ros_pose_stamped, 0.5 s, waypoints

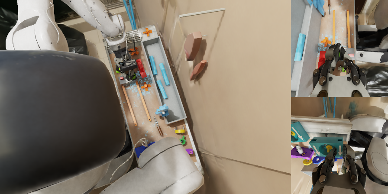R 192 -250 62, -1 0 -100, -99 -10 1, 19. L 211 226 70, 7 -80 -60, -100 -8 0, 0. Camera 216 -62 1056, 5 18 -98, 97 -25 0
right_pose: {position: {x: 0.1919, y: -0.2498, z: 0.0623}, orientation: {x: 0.742, y: -0.670, z: -0.004, w: 0.006}}
right_gripper: {position: 0.0188}
left_pose: {position: {x: 0.2106, y: 0.2264, z: 0.0701}, orientation: {x: 0.657, y: -0.608, z: 0.329, w: 0.301}}
left_gripper: {position: 0.0000}

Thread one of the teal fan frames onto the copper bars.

right_pose: {position: {x: 0.1919, y: -0.1848, z: 0.0828}, orientation: {x: 0.744, y: -0.668, z: -0.005, w: 0.003}}
right_gripper: {position: 0.0000}
left_pose: {position: {x: 0.2076, y: 0.2278, z: 0.0668}, orientation: {x: 0.662, y: -0.609, z: 0.321, w: 0.297}}
